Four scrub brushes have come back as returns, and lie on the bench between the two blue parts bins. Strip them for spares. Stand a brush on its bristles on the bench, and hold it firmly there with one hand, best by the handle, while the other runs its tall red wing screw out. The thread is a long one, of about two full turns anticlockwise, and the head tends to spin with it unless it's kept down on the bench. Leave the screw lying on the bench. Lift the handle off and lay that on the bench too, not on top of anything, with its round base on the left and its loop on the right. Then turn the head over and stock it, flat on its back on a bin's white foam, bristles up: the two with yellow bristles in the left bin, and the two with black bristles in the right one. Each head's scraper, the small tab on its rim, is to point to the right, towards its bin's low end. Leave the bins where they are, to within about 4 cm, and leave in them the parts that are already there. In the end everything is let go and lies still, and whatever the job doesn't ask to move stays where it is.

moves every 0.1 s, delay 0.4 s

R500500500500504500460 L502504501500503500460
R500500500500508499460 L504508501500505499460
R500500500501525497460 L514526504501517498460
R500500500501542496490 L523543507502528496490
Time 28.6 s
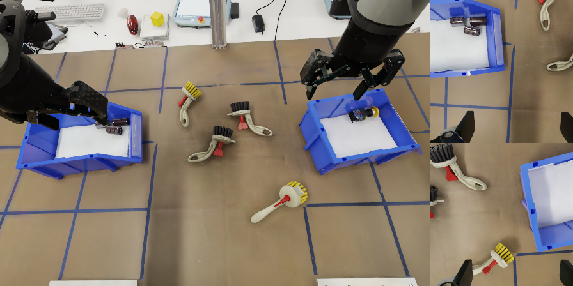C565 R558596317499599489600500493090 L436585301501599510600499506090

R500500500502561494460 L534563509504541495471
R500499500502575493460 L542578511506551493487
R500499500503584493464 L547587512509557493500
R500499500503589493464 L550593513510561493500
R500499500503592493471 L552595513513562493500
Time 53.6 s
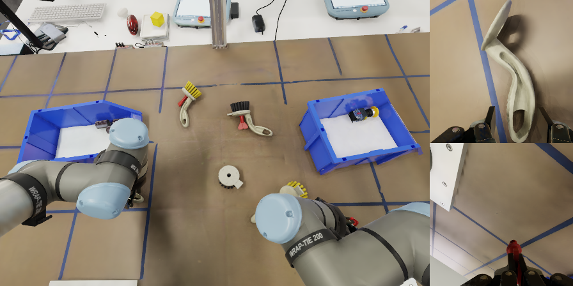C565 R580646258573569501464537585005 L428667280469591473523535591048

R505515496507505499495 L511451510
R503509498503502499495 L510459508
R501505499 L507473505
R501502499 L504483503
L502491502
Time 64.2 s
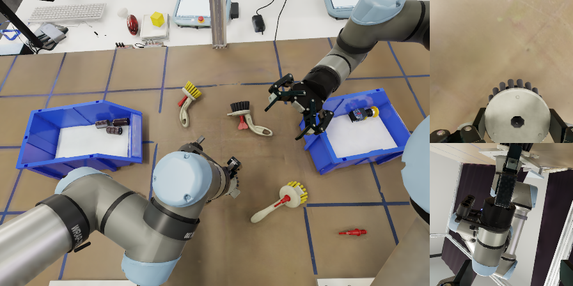C565 R531603306430499429569525432090 L502644287524594524569466564067

L534416512558506460490
L533417511558505460490
L527429507550504466490
L522442503541503472490
L516457499531502479490
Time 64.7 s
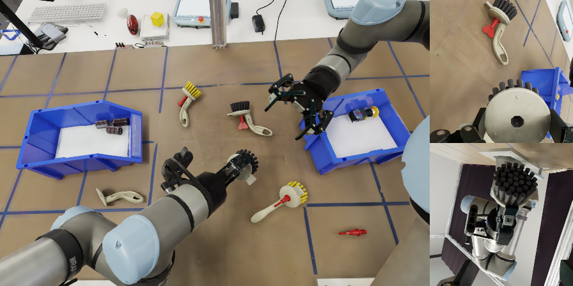C565 R531604306430500429569525432090 L513623293557557559550419529067

L509474496520502486490
L505486496511501492490
L502493497505501496490
L501496498502500498490
L501498499
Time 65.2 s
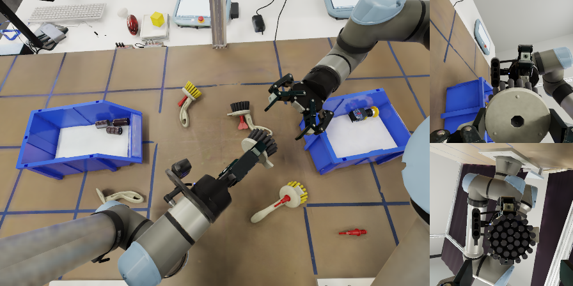C565 R531603305430500429569525432090 L520605296569509571524403489067

hold
hold
hold
hold
hold
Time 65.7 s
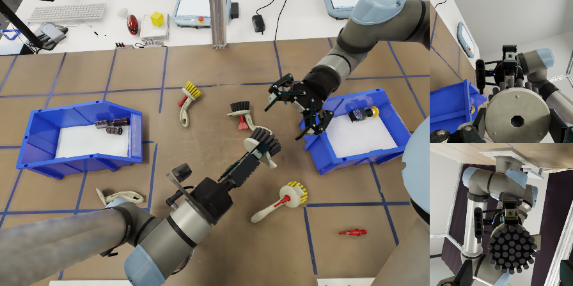C565 R531603305430500429569525432090 L521603295570500571518403482067

R498500498
R497500497
R490499489
R484498482
R477497475
R473496471
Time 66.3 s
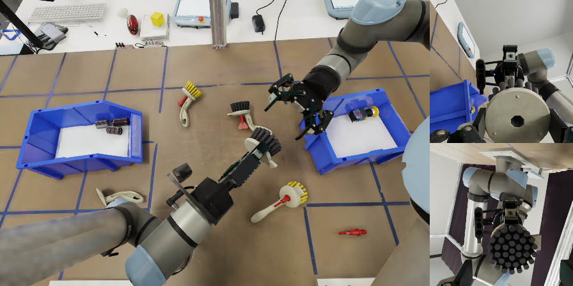C565 R531603305430500429569525432090 L521603296570500571518403483067

R474496472
R477496475
R483497482
R489498488
R494499493501500500460
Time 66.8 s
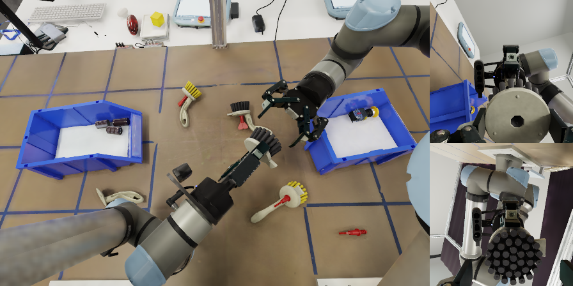C565 R526603300430500429569525432090 L521603296570500571518403482067

R497500496501500500460
R498500498501500500460
hold
R499500500500500500460
R500500500500500500460
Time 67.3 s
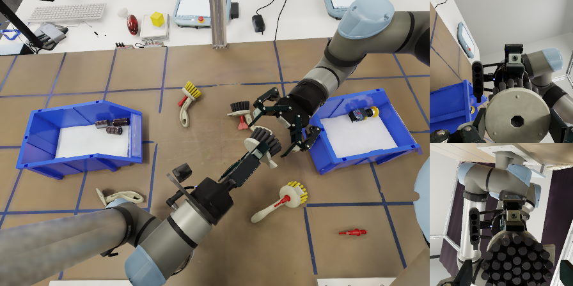C565 R521602295430500429569525432090 L521603295570500571518403482067

R500500500500500500460
R500500500500500500460
hold
hold
hold
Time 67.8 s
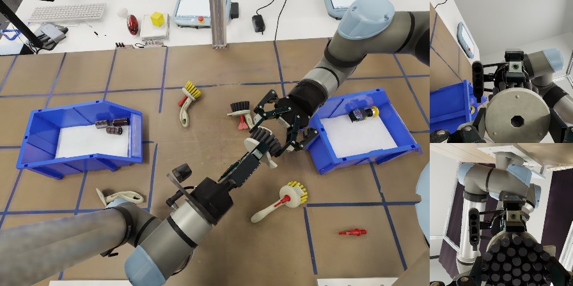C565 R521602295430500429569526432070 L521603295570500571518403482067

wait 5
L500500500500500500523
L500500500500500500523
L500500500500500500523
L500500500500500500523
L500500500500500500521
hold
hold
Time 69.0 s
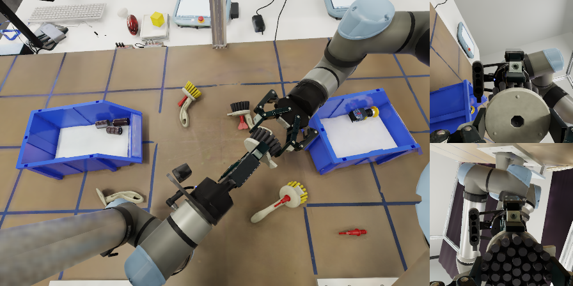C565 R521602295430500429569526432070 L521603295570500571518403482068

hold
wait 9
R509500510 L490500490500500500460
R518500519 L480500480500500500460
R529503525505500497490 L473505469502501504460
R536505527511500495490 L470509462504502508490
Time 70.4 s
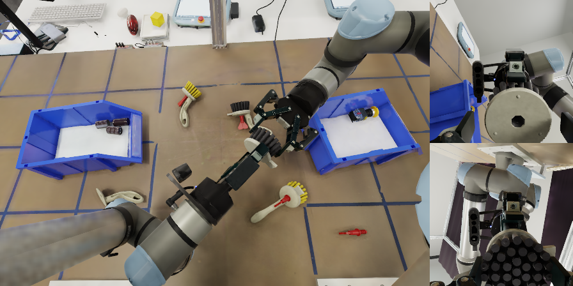C565 R521602295430500429569526432070 L521603295570500571518403482090

R553512530526499489490 L484528460512507524460
R567518533540497483490 L499546461519511538460
R581522537553494478490 L515566461528518554464
R592525541561491473490 L526581461535524564464
R598527543564487470490 L533592459540531569474
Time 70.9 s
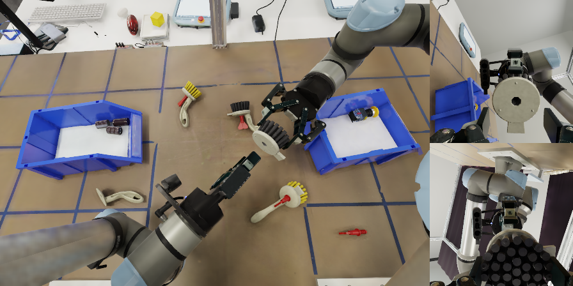C565 R527603300430504429570527434070 L516604289571501571521404481055

R602527546565484468490 L536597458543538571488
R604527547564480465490 L534593460541540565500
R606525548563478463490 L533588462539541559500
R601523545558477462490 L525568470530534545500
R596520543553477462490 L518549477521526531500
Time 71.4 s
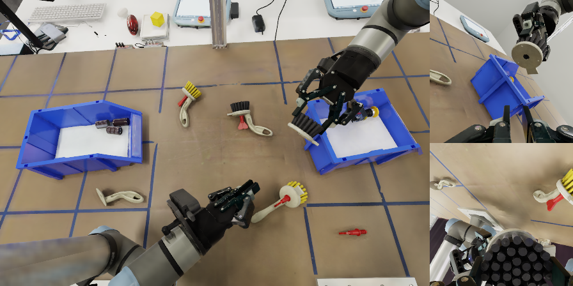C565 R551610310442555440582540458070 L519622278576522561559437450015

R575514533540481469490 L511530486513516518500
R556509524529486476490 L506516492507509510500
R535504515518491484490 L503508496503504505500
R519501508510495491490 L502504498501502502500
R510500504505498495490 L501503499
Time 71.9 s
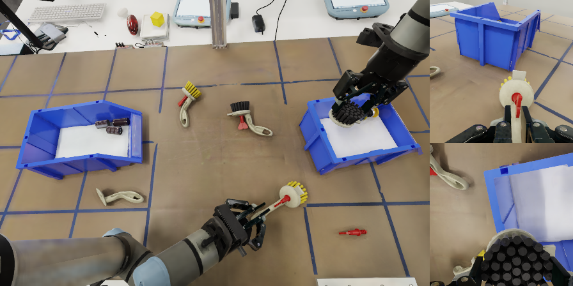C565 R581619323482596481598519499070 L527645269577545545554493416014

R504499502502499498490
R502499500
hold
hold
hold
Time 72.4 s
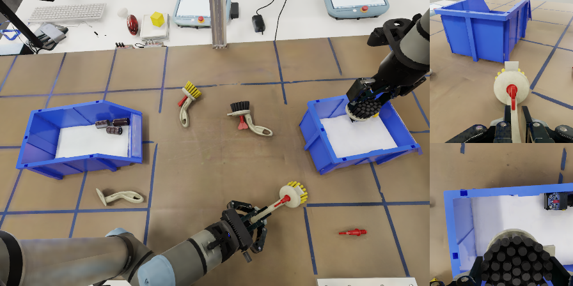C565 R592621328499600499599501511070 L528648267577548543549500413014

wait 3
R499510500 L504502503
R499521499501500499490 L509505506
R499540499 L520512513501500501500
R499557499 L528519519502499501500
R499567499 L529520519
R499572499500500499490 L526518517
R499574499 L520514513
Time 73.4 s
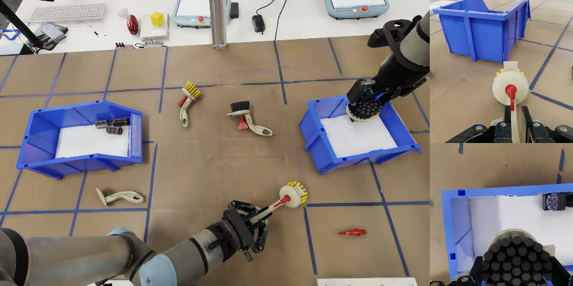C565 R593623328500600500599500511070 L530648268577548543549499413014

R499574499 L515511509
R499564499 L510507506
R499553499 L506505504
R499538499 L503503502500500500486
R499527500 L501502501500500500486
